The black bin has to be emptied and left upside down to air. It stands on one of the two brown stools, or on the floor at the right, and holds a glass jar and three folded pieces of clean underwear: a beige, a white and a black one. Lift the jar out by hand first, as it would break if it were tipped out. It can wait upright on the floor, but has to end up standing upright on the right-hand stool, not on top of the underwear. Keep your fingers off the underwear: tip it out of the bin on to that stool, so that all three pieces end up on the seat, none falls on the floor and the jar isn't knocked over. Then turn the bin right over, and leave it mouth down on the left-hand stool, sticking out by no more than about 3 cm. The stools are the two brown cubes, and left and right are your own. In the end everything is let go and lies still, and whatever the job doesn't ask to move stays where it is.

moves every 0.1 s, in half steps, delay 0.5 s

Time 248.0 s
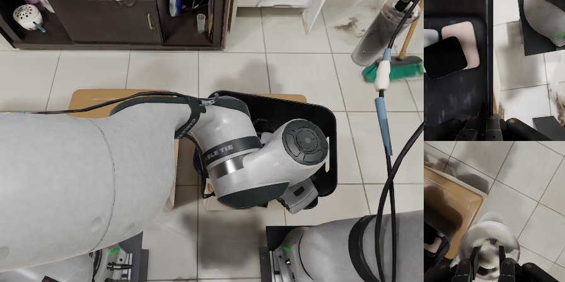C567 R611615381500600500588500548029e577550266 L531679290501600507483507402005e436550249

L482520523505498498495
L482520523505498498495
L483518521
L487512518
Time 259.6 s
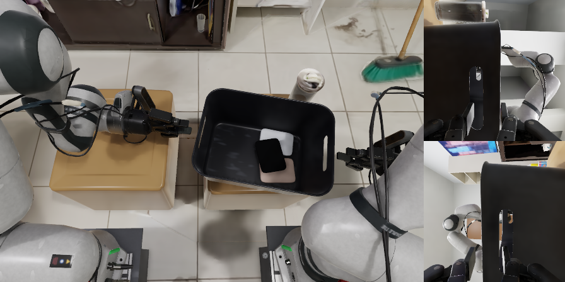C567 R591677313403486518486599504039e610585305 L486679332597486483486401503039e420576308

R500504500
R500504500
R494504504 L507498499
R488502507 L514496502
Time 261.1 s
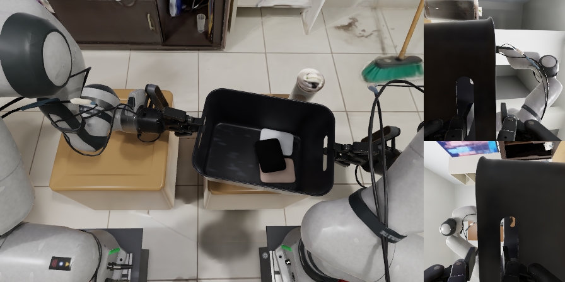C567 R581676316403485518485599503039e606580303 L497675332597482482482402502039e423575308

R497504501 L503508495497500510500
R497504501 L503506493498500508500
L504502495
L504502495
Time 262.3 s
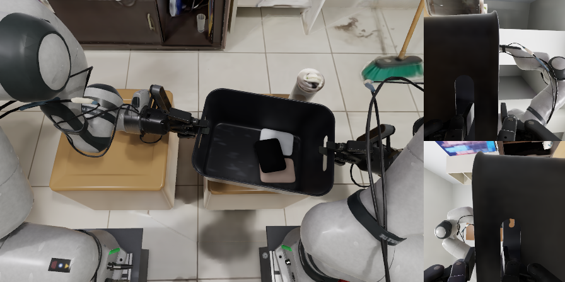C567 R578675316403486518487599502039e603578303 L499676331597487482487401503039e424573305

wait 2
R500500500502500501461 L499502502501500498461
R500500500502500501461 L499502502501500498461
R500500500502500501463 L499502502501500498463
R500498500501500503471 L499500502501500498471
R500496500501500503471 L499500502501500498471
R500496500501500503471 L499500502501500498471
hold
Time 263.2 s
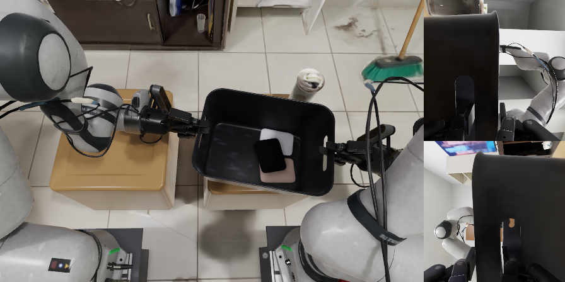C567 R578676316403487518487599502033e603578303 L499676331597487482487401503033e424573305

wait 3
R500478500496500503490 L499482502496500498490
R501460498494500504490 L499464502493500501490
R496432503479498506490 L493436501479498503490
R490404506465498508490 L487408500467496504490
R482398514451494510490 L477402493450492507490
R474402521439490511490 L467406486438486508490
R471420528432486512490 L460420481431482509490
R469438532428486512490 L459436480429480510490
R474458534424486510490 L466454483426482511490
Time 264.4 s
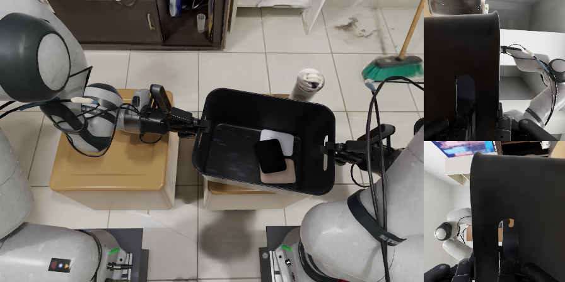C567 R578674317403487519486599498029e603576302 L499675331597487482488401508029e424571304

R483474536422488509490 L475470488424482510490
R491490538421490506490 L484484492425484508490
R498502541422490505490 L492496494423484507490
R501512540420490504490 L495504493424484505490
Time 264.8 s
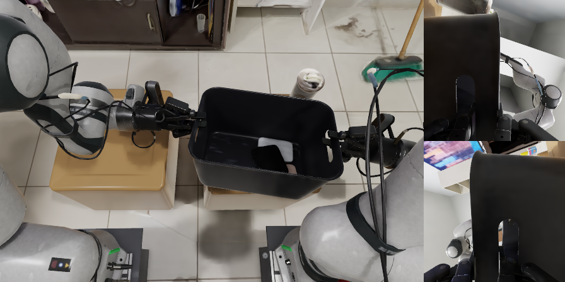C567 R575664320402488517483594470029e597569296 L496666332598486490490407535029e422565296

R502522541420490504490 L497508492424486505490
R503534530420492501490 L499516488424488505490
R505544522420494501490 L500522487422490505490
R505550513420494501490 L502528483425492504490
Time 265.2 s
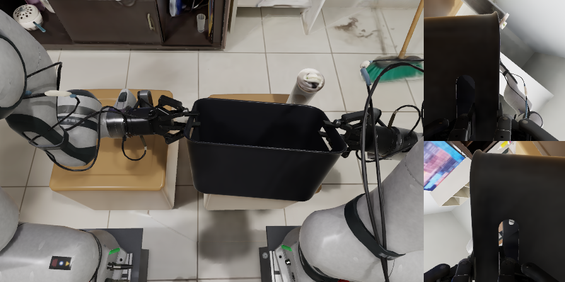C567 R572662325402490515483576438029e593567296 L493664331599488501490425565029e420560290

R505554507422496500490 L502530481426494502490
R507550503428496498490 L503530484432496503490
R506548501432498498490 L503528488437496501490
R507538503442498496490 L503520493446498501490
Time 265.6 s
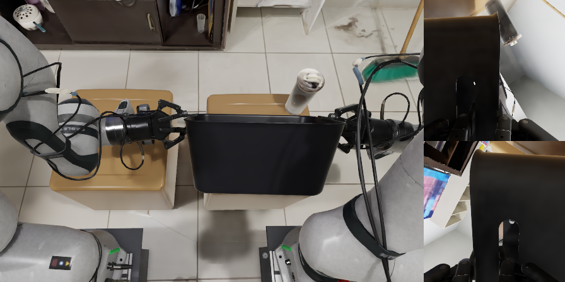C567 R572665330401493513485549414029e592568298 L492668332599492510487453587029e420560288

R507530503448498497490 L503512495453498500490
R506522505453498495490 L504506497458498500490
R507520508455498496490 L504504502460498501490
R507518508455498496490 L505502504461498499490
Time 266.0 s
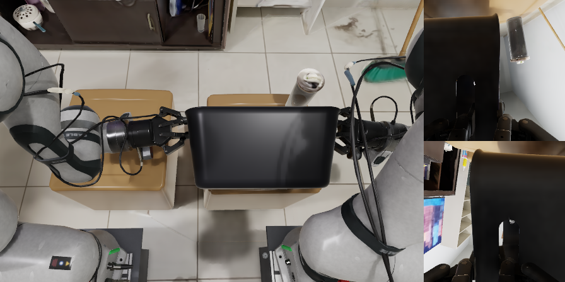C567 R572671330401496513486518402029e591571302 L492674330599498514486484598029e421560289

R509518509458498495490 L505502504462498500490
R509518509458498495490 L505504507462498500490
R509520509458498495490 L505504509462500501490
R509520509458498495490 L505506509462500501490
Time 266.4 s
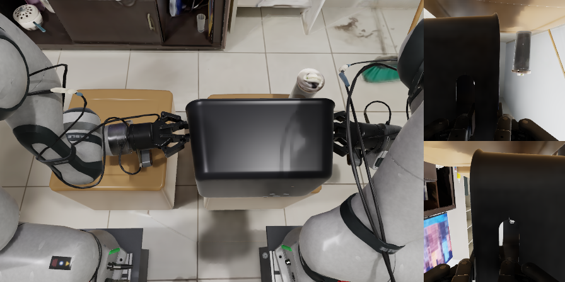C567 R571675331401499513487496401029e590573305 L491677330599501515485506599029e421561290

R507522508458498495490 L504506511462500501490
R507522508458498495490 L504508511462500501490
R507522508458498495490 L504508511462500501490
R506522510455498496490 L504508511460500501490
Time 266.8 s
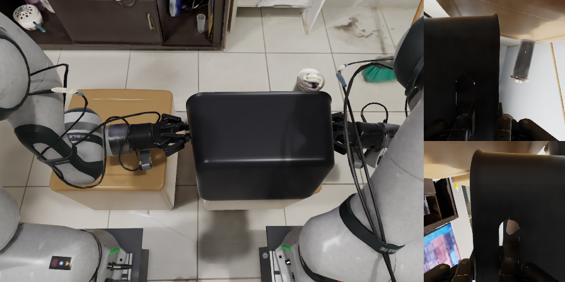C567 R571677331401501513487480403029e589573305 L491679330599502515485522596029e421561290

R506522510453496495490 L503508512457500501490
R506520510451496496490 L503508512455500501490
R506518510449496495490 L503508512453500502490
R505508507443496494490 L503498512448502502490
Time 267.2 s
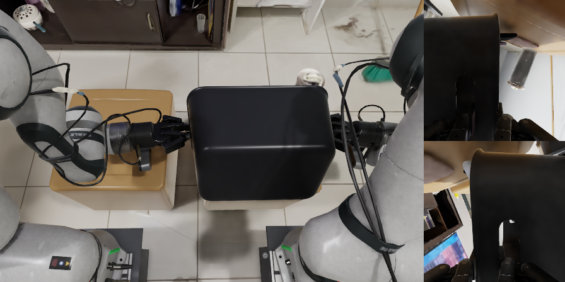C567 R572679333401503513487464408029e588574306 L492680331599505514485538591029e421561291

R505498507437496496490 L503490512442502501490
R505484504436496495490 L502474510441502503490
R503470504437496496490 L501462507441504503490
R502466501448496497490 L499458502452504503490
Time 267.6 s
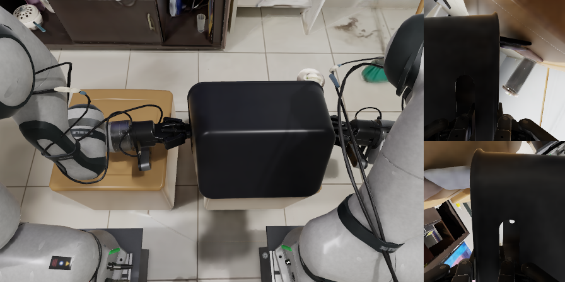C567 R572681335401506512487447416029e587575308 L492682333599506514485554583029e422562292

R504464497459496498490 L499456497462504504490
R503470495472496498490 L501462494476504504490
R504476491481496498490 L501470489485504504490
R503482488487496498490 L500478487489504504490
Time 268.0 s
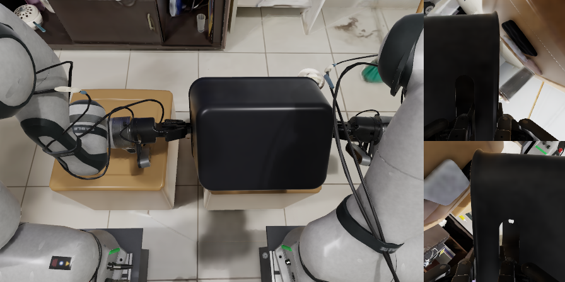C567 R572682336401509510487427433029e585575308 L492682335599508512486574565029e422562292

R504486487490496497490 L501482485494502504490
R503488488490496497490 L501482485494502504490
R503486488493496497490 L501484485496502505490
R502488492495496497490 L499486488
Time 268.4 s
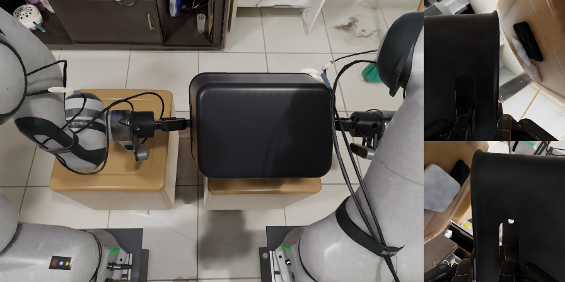C567 R572679338401511508487417446029e583573307 L492679337599510510486584552029e422560288

R502490496 L498490490
R500494500 L496496494
L497502496
R501504503 L498506499
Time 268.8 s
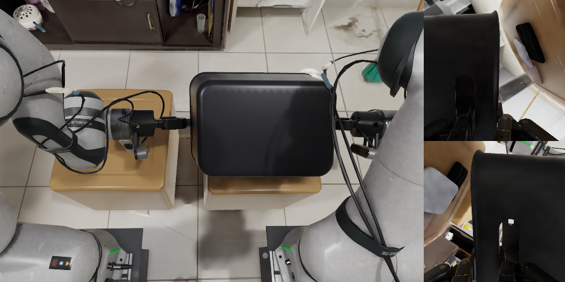C567 R572678337401511507487415449029e583573306 L492678336599511509486586550029e421559287

R501506503 L497508501
R503506504 L499508502
R503506504 L499508502
R503506504 L499508502
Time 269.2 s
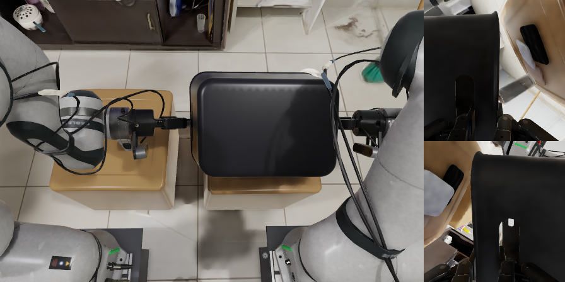C567 R572676336401512505488414450029e583571305 L492676335599512508485586549029e421557283

R503506504 L498508504
R503506504 L498508504
R503506504 L498506504
R503504504 L498506504
R502504505 L498504504
R502504505 L497504505
R502502505 L499502506
R502502505 L499500506
R503502504 L499500506
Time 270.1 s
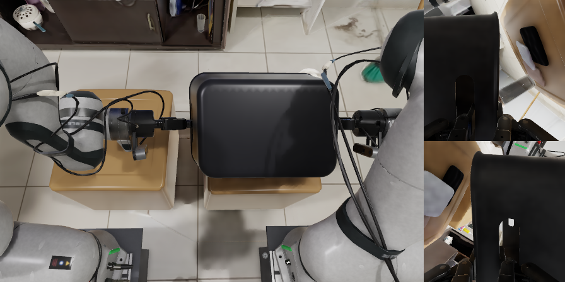C567 R572676335401512505487414450029e583571305 L492676334599513508485586548029e421557283

L498500504
hold
hold
hold
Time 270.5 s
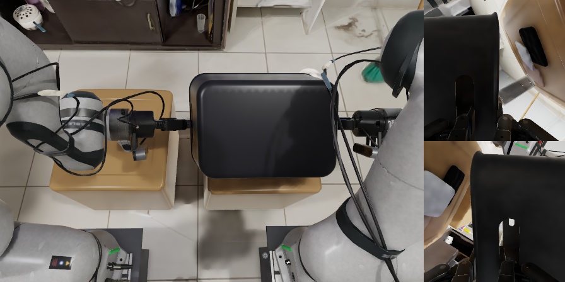C567 R572677336401512505487414450029e583571305 L492677334599513508485586549029e421557283

R486498498497502496490 L482496500497498501490
R470496497495504493490 L465492499496496505490
R427486491489506490490 L421484493489494508490
R389474486484506488490 L384474488481494511490
R346464483480506486490 L341468485474492512490
R322460483478506485490 L317464483470490512490
R310470488476508486490 L308474489463488511490
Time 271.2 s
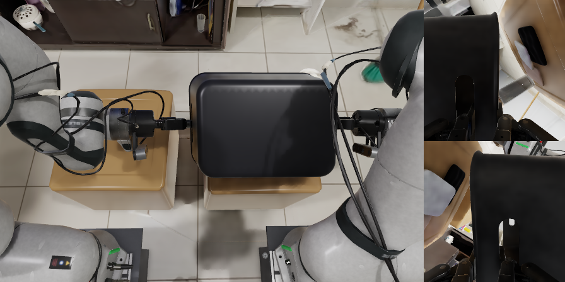C567 R572677336401513506486414451029e582570304 L492677335599513508485586549029e421557283

R311484491473508487490 L307484495460488509490
R317506498471508486490 L315502506456490508490
R322528505469506487490 L321516520454492507490
R327546509468504484490 L326532529454496507490
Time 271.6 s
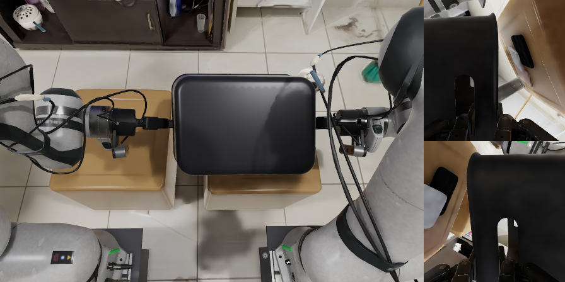C567 R556678336402519505481410461029e576564296 L476677334598519507480588543029e416555280

R328560510468500484490 L329546533455498505490
R329570508471496482490 L330556531456500503490
R328578510474494481490 L330562529459502502490
R329586508485492481490 L329562526470504503490
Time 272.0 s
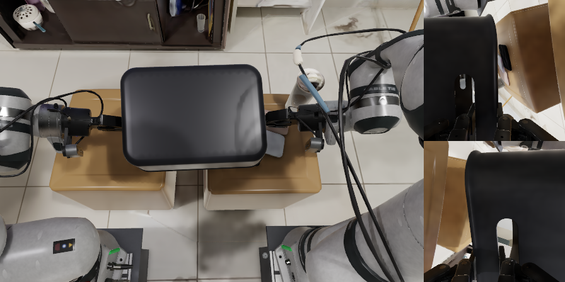C567 R527676337403525505474406477029e571555280 L446678333595529509470591527029e408554275

R330590507493492481490 L331560523479504503490
R346588501500490482490 L348552520485504504490
R363584498502490481490 L365544517489504504490
R393582495503490484490 L396540514491504500490
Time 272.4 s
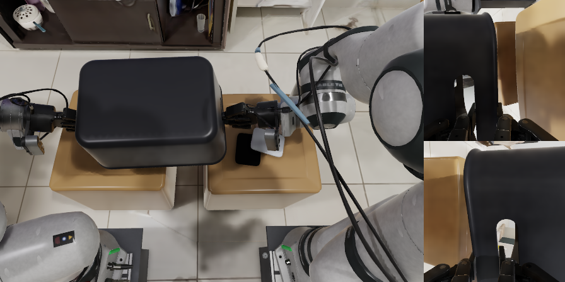C567 R500682340405531504469405496029e561555280 L419685337593537507463592509028e400560283

R414580494506490487490 L418536514493506497490
R442580492507492490490 L446536510495506493490
R461582492507492490490 L465536508495506493490
R478578490509492491490 L483532507495506491490
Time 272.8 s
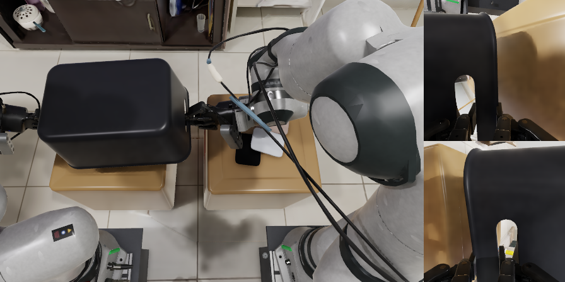C567 R475690343407536502464407503029e548560285 L393695339590543505457590502028e390570295

R487572489511492492490 L492526507497504492490
R494564490512492494490 L500516509499504493490
R498558490512490494490 L505510509500502491490
R501550489512490494490 L506502510500502491490
